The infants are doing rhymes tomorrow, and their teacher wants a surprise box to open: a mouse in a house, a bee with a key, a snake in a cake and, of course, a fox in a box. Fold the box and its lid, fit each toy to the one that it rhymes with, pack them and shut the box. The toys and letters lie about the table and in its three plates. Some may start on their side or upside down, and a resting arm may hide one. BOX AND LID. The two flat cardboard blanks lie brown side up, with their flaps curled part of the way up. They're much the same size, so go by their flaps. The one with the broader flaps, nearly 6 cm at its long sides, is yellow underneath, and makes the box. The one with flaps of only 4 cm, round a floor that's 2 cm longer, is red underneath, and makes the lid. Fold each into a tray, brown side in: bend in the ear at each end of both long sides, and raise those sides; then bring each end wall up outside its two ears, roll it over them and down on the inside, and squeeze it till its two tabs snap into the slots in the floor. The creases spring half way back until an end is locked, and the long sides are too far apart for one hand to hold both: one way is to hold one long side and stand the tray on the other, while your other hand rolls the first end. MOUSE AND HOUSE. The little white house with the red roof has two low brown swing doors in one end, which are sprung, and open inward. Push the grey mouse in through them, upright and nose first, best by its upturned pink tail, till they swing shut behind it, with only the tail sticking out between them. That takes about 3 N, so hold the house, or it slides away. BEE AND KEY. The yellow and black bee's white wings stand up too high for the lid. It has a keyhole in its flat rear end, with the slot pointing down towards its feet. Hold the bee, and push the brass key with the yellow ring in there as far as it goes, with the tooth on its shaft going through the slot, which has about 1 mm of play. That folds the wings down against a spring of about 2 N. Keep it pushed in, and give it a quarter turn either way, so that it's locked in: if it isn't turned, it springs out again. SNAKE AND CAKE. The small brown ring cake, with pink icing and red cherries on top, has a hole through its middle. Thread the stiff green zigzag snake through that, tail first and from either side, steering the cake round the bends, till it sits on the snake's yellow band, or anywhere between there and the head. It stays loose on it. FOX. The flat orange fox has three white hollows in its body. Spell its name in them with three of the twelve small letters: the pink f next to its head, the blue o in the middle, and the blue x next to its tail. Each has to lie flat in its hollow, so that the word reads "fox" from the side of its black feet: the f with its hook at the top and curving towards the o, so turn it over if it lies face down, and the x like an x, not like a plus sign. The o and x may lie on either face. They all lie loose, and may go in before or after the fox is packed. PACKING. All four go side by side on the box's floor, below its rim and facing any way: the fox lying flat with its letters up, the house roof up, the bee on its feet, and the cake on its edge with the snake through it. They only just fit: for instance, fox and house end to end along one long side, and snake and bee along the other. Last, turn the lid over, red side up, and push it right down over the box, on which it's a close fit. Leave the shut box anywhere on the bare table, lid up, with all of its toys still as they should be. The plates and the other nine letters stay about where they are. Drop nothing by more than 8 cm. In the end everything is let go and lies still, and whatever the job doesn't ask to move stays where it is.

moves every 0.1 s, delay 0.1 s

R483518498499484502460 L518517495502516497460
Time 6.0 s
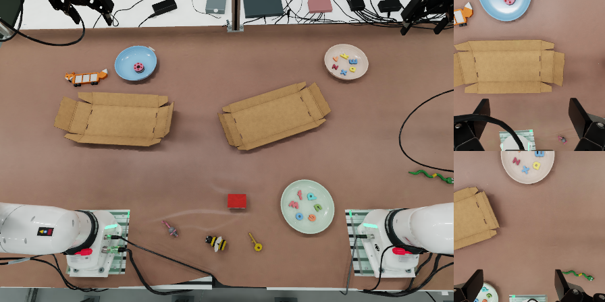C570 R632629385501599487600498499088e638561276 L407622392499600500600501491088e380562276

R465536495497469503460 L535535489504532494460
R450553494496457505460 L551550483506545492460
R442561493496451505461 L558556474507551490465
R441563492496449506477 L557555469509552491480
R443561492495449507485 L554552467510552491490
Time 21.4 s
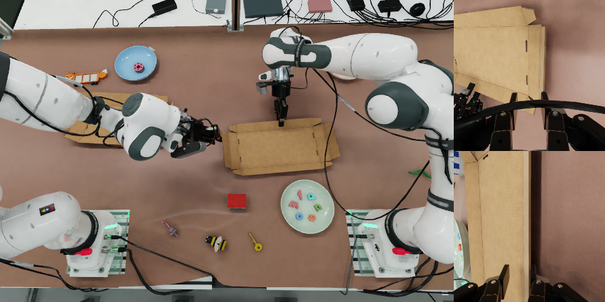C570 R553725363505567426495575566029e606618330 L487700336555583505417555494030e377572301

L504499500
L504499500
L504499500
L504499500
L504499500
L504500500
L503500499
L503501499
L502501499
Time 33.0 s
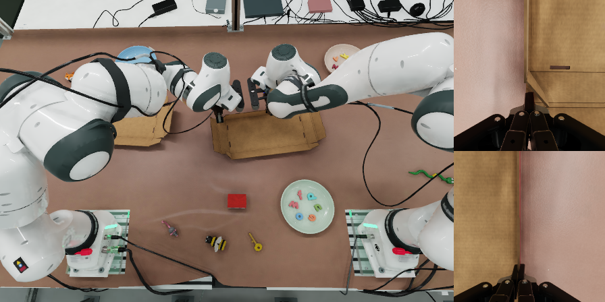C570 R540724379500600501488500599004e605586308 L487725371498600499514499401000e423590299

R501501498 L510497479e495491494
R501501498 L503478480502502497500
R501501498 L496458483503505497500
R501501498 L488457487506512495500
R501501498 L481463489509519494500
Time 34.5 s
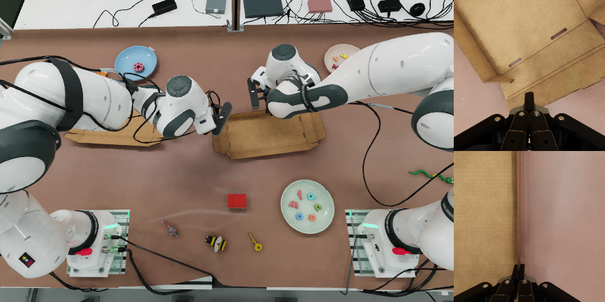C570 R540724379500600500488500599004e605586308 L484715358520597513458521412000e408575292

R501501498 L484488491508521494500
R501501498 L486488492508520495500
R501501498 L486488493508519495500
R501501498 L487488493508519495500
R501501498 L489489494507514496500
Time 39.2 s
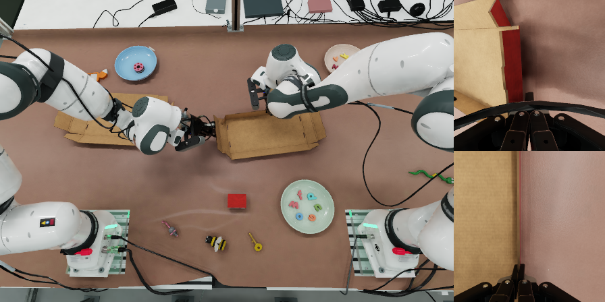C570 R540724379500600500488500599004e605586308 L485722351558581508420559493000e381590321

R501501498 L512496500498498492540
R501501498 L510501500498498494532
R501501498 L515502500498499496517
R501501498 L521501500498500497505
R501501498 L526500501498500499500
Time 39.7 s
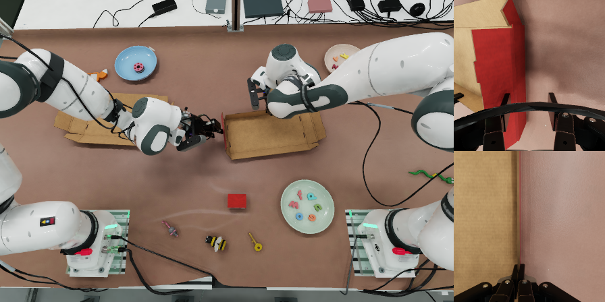C570 R540724379500600500488500599004e605586308 L487721352561579509422562491044e381591322

R501501498 L529500501
R501501499 L528502501497499506495
R501501499 L525503501496498512495
R501501499 L522502501496498517495
R501501499 L519498502497498521500
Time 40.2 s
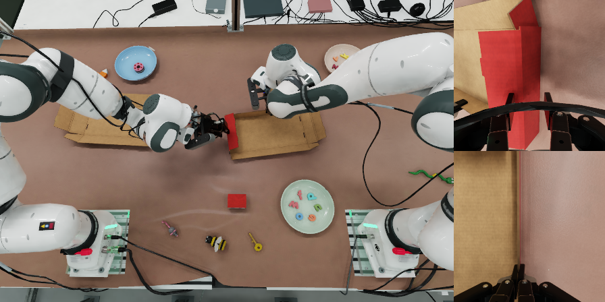C570 R541724379500600500488500599004e605586308 L495722352558581507419558491037e388591320

R501501499 L512498502497498524495
R501501499 L506499502497498526495
R501501499 L502501503498498527495
R501501499 L499505504498497527500
R501501499 L497507505498497525492
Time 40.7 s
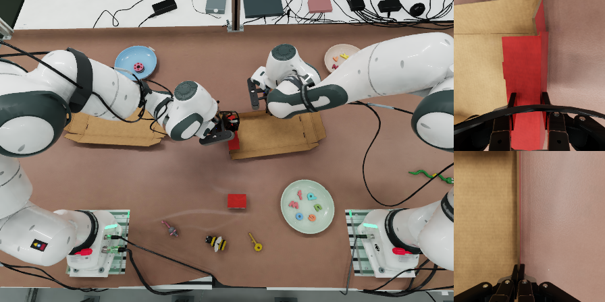C570 R541724379500600500488500599004e605586308 L499722351531595502405531490032e406583306

R500501499 L496509506499498522492
L495510507500499520493
L496511509500499519500
L497497510501499514510
L498483511502498509510
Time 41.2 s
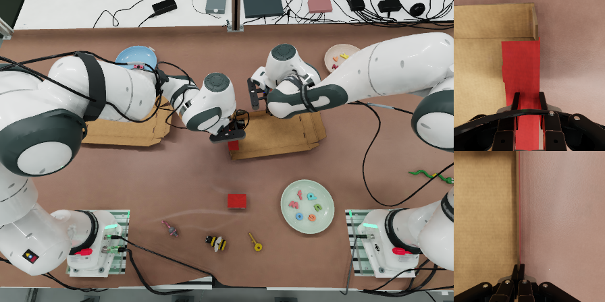C570 R541724378501600500488500599004e605586308 L498721350507600497401506489024e414583300

L498470513503498506509
L495460512504498505500
L493467509503498504500
L492479506503498503500e491491495
L492492504502498503500
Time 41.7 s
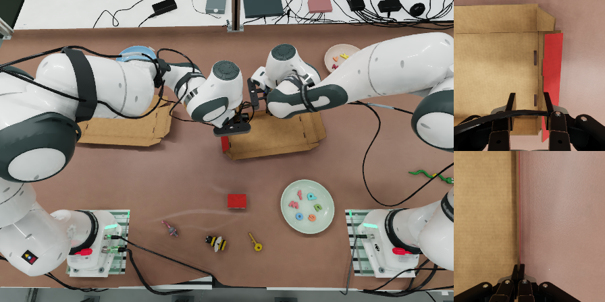C570 R541724378501600500488500599004e605586308 L500710352503600498401503489034e413581298

L491501504502498503500
L490504505502498503500
L490504506502498503500
L491503506502498503500
L495502504
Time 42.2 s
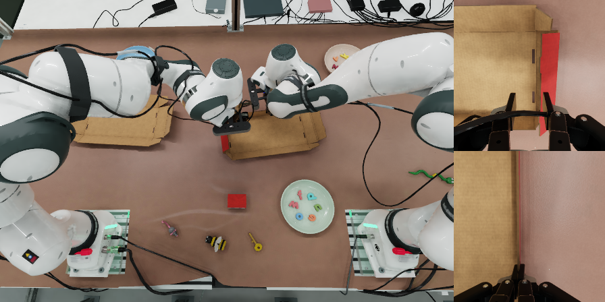C570 R541724378501600500488500599004e605586308 L499709352502600499401501488034e412580297

L498501502
hold
hold
hold
hold
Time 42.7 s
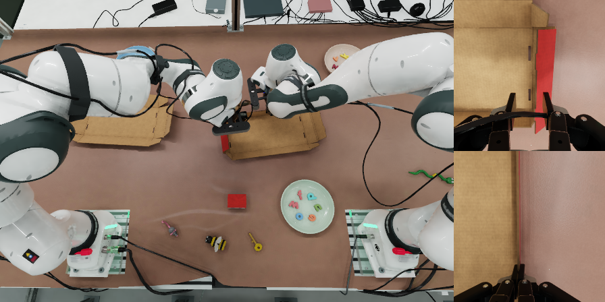C570 R541724378501600500488500599004e605586308 L498709352500600500401500487034e412580297

hold
L490491498500501499500
L479481496501501498500
L468471493502501498500
L471471493502502498500
L471473487504503493466
L472479481506505489466
L470483475507506486468
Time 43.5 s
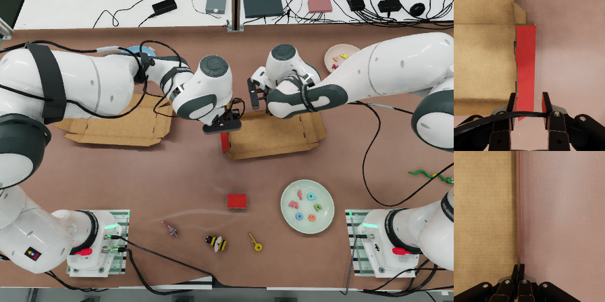C570 R541724378501600500488500599004e605586308 L490703352502600503401502487024e406574292

L465484472508505485483
R500496498503500501496 L463484471510505486500
R500490497506500501496 L463483471512505487500
R501485496510500502496 L464483470514505487500
R501479495512500503496 L465483471515505487500
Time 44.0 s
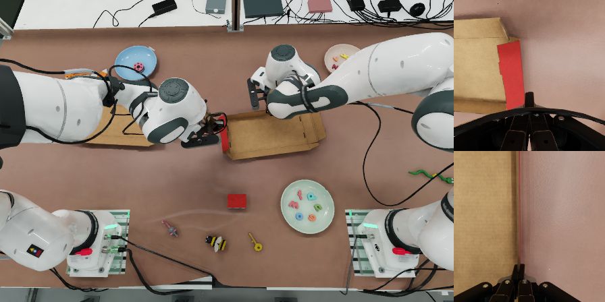C570 R541724378501600502488499599004e604585307 L481701343519597513402520494000e397565280

R501474494514499503496 L471488473517505492500
R502470494514499503496 L477493475519504497500
R503465495515500504496 L485496477521503500500
R504462496515500504496 L491499476524502501500
R505457493518500504496 L493505471528502502500
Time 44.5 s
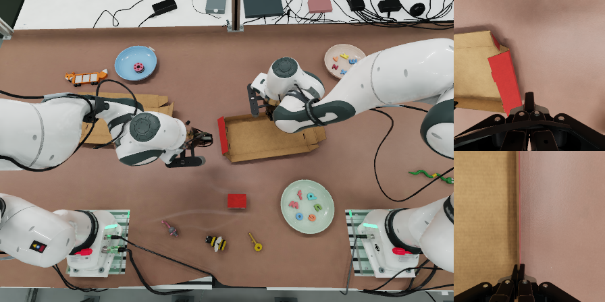C570 R540721376500599515488486598004e604581302 L475700333526593526403526504000e391562270

R505453490521500505496 L495509467534503503500
R505450484523499506496 L495511466539503504500
R505449478523499506496 L499510468544504504500e513500479
R505450474522499507496 L505507470548505503500e518502484
R505452471521499507496 L514503470549507501500e524505496
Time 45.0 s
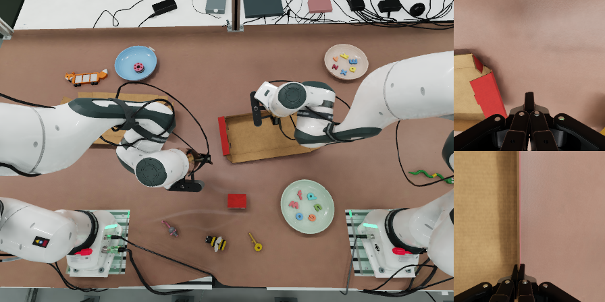C570 R541711373499591541487459590004e605574290 L470706322517588544401514509000e393562269

R504454468520499508496 L521503464545508499500e533512515
R504456467520499507496 L522507457537508500500
R505457465520500506496 L516511466521506501500
R505457463521500506496 L508516479508503502500
R506458460521499506496 L501517495
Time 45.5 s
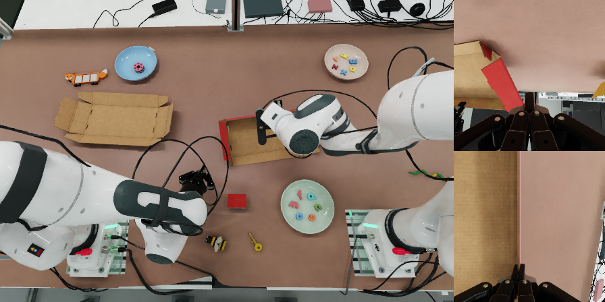C570 R542701364494575566489434574004e610567278 L475705310522556580403505523000e401565270

R507460457520499506496 L499511505498498503500
R508463455520499506496 L499507505498498502500
R509465454520499506496 L499506503
R509470454520498506496 L498506501
R509474453520498505496 L499506499
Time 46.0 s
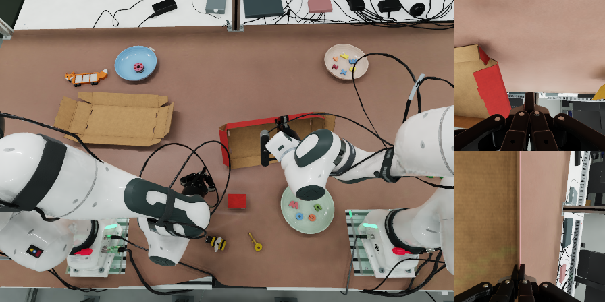C570 R543691351492553584493415552004e616563270 L475708311521556580403505522000e405567275

R508481465514498504496 L499504499
R508485468512498503496 L500502499
R508488472511499503496 L501501499
R509490473511499503496
R508493479507500502496
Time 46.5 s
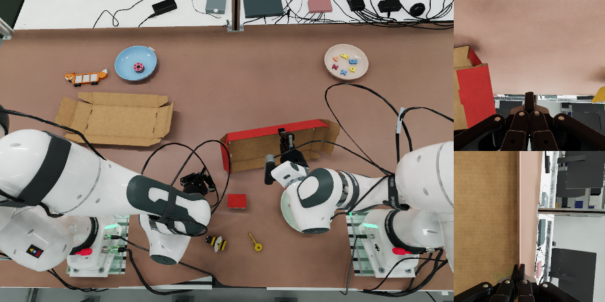C570 R544685339488533594495406533004e616563265 L475709311520557580402503522000e405567276

R508497481506501502496
R508499484505502502496
R508500484505502502496
R508500484504502501496
R508501485504502501496
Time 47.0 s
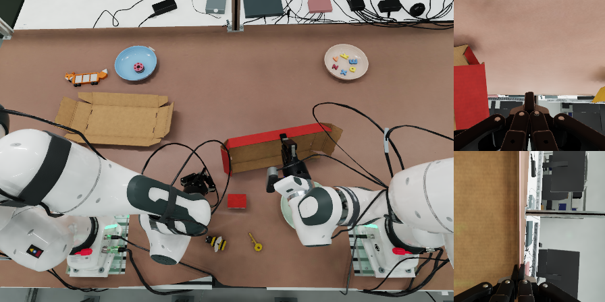C570 R545683334486524596496403523004e613564263 L475709310520557580403503522000e405567276

R508502485503502501496
R508503485503502501496
R508503486
R508504489
R507505492
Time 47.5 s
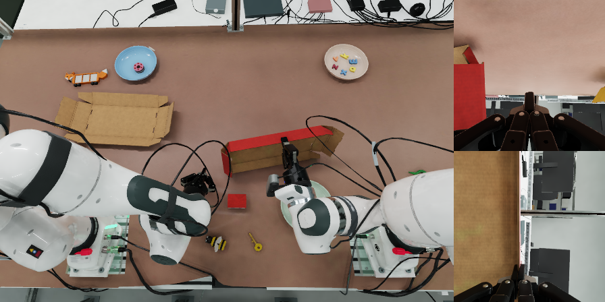C570 R545683331486516598498401516004e608565261 L475709310520557580403503522000e405567276

R507505493498502500496
R507504494498502500496
R507504494498502500496
R507504495498502500496
R506503496
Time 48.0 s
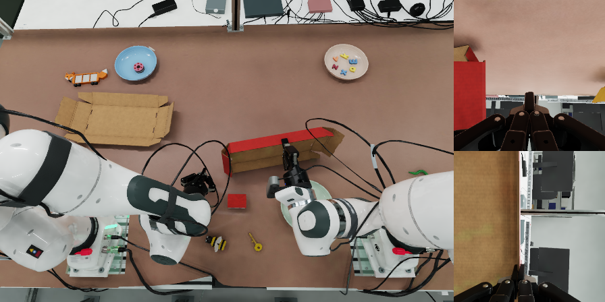C570 R546683329486516598498401516004e608565260 L475709310520557580403503522000e405567276

R504503498
R503502500
R502501500
hold
hold
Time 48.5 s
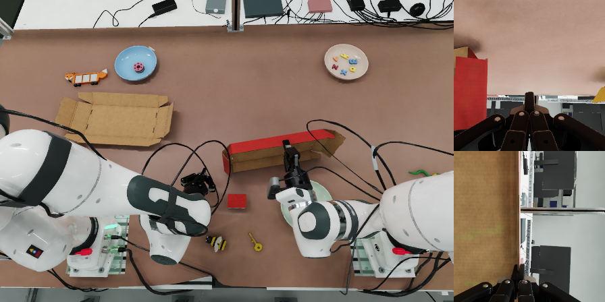C570 R547684329488516598498401516004e608565260 L475709310520557580403503522000e405567276

hold
hold
R501501495 L499500499
R502502489 L500500497
R502503485 L500500497
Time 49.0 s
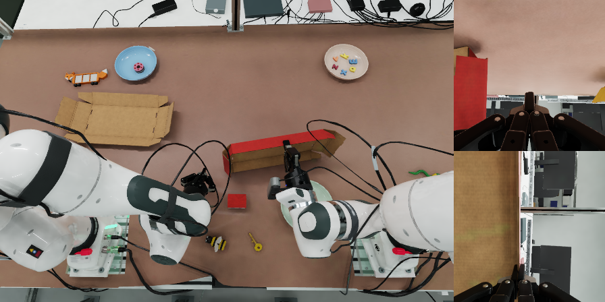C570 R547684328488517598498401517004e608565260 L475709310520557580403503522000e405567276

R501503482 L499500497
R500505490
R499506499
R498506505
R497508506
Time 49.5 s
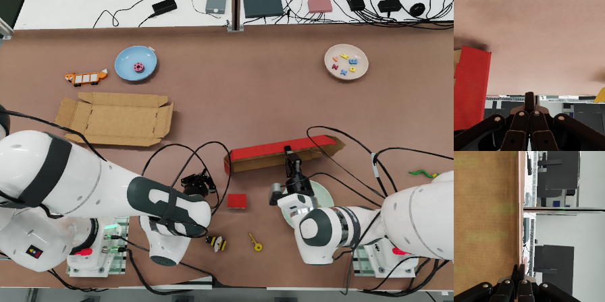C570 R548686324488519597498402519004e608565259 L475709310521557579403503523000e405567276

R496509506
R495507506
R494507506
R493509506
R493509506
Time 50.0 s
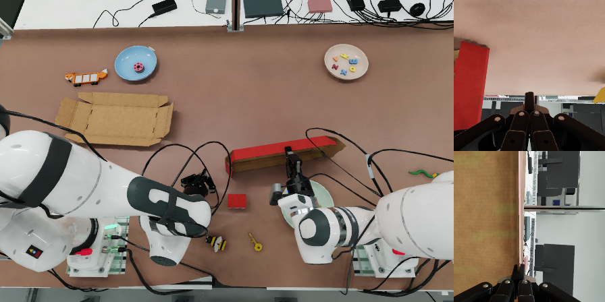C570 R549688324488518598498402518004e605566259 L475709309520557579403503522000e405567276

R493509505
R493509505
R493509505
R493509504
R493509504
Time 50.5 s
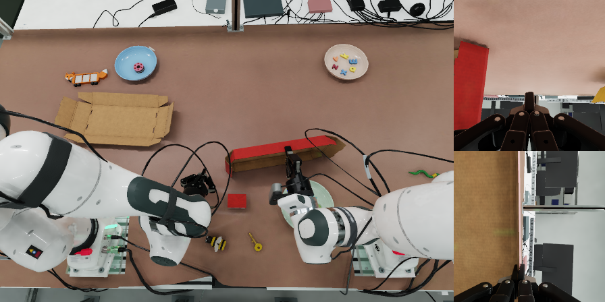C570 R549688325489517598499402517004e604567259 L475709310520557580403503522000e405567276

R493509504
R493508503
R494508503
R494508503
R494508503
R494508503
R494508503
R494508503
R494508503
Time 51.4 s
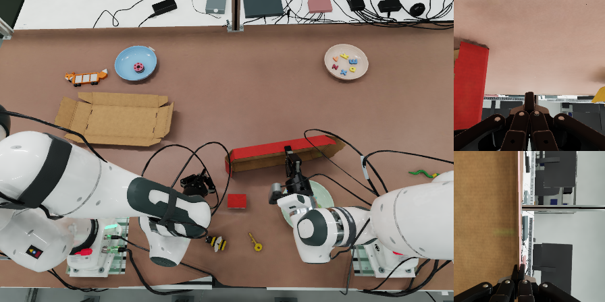C570 R549688325489516598499401516004e603567259 L475709309520557580403503522000e405567276

R494508503
R493508505 L506502511502507500500
R493508507 L511503521504515500500
R493508507 L514504531504516499500
R493508506 L511506537503514500500
R493508506 L514508535500510500500
R493508505 L520509530498509501500
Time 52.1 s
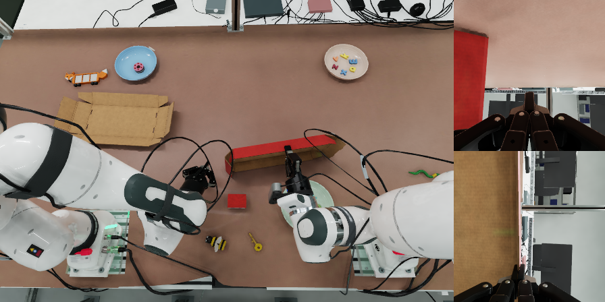C570 R549688325489516598499401516004e603567259 L478708318531551580406502535000e405568278

R493508505 L530510521497509501500
R493508505 L539510515497509501500
R493508505 L538510500497510502500
R493508505 L534511488498510502500
R493508505 L531510479498510503500
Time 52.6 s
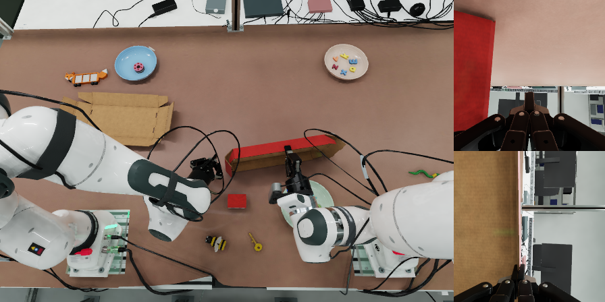C570 R549688325489516598499401516004e603567259 L486708323537551578409504541000e405569283

R493508505 L531508473499509503500
R493508505 L523505473500510502523
R493508505 L514504476501510502523
R493508505 L507504487501508502540
R493508505 L504503496501506502532
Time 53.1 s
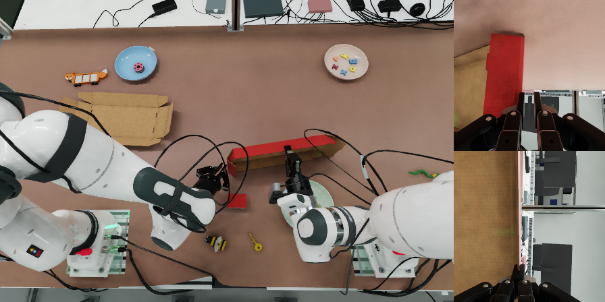C570 R549688325489516598499401516004e603567259 L493709313543553573412505548019e408571283

R493508505 L511502502501506502521
R493508505 L517502504501507502509
R493508505 L523502506501508502500
R493508505 L527503507501508502500
R493508505 L528505508500502502500
